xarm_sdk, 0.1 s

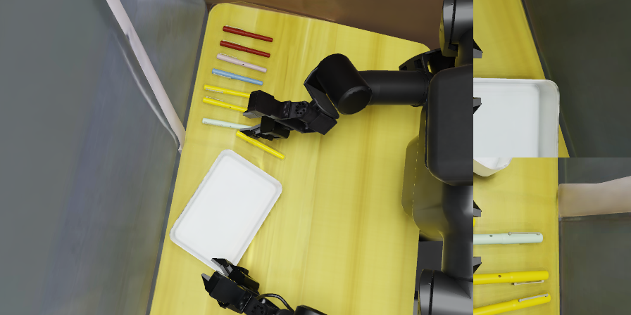R 365 -110 72, 67 -2 -74, -3 -100 0, 34. L 393 257 87, 64 -31 -71, -41 -91 3, 34. Camera 351 188 1194, 3 -18 -98, -99 -15 0
right.set_servo_cartesian([365.3, -109.8, 72.4, -179.8, -42.0, -1.9])
right.set_gripper_position(273)
left.set_servo_cartesian([393.4, 257.4, 86.8, 177.7, -44.8, -22.4])
left.set_gripper_position(268)

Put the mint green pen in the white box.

right.set_servo_cartesian([396.2, -111.3, 55.7, -179.6, -41.9, -1.5])
right.set_gripper_position(219)
left.set_servo_cartesian([412.0, 246.1, 67.7, 177.6, -44.8, -23.3])
left.set_gripper_position(184)
